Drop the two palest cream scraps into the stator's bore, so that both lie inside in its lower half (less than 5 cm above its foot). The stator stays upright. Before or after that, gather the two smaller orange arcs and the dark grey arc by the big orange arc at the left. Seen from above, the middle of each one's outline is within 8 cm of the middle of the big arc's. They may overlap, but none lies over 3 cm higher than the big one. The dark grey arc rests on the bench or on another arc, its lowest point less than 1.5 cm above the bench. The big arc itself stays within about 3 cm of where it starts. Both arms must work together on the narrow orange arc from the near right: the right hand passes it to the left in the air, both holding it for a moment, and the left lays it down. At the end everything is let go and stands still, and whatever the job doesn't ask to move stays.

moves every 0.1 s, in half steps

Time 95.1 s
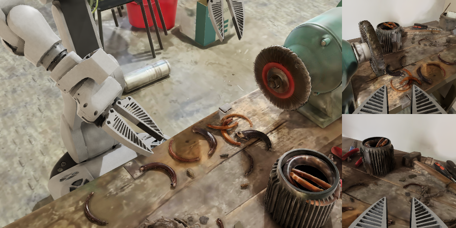C543 R492660395574555461454500411038e373633479 L541651483512555418401501486039e516616631 E500533

hold
hold
hold
hold
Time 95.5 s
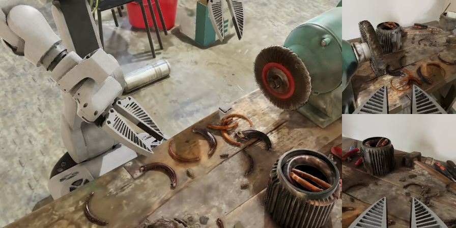C543 R492660395574555461454500411038e373633479 L541651483512555418401501486039e516616631 E500533

done
